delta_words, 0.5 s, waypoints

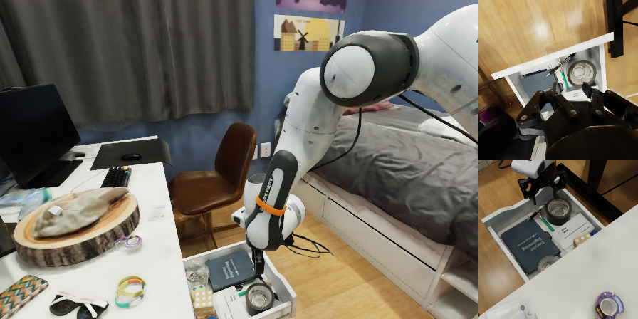R 46 650 583, -1 100 2, 7 2 -100, 65. Camera 525, -1 40 92, 100 2 0

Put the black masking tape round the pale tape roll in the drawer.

R right 10 up 26 near 12 tipnear 1 tipright 1 open 22
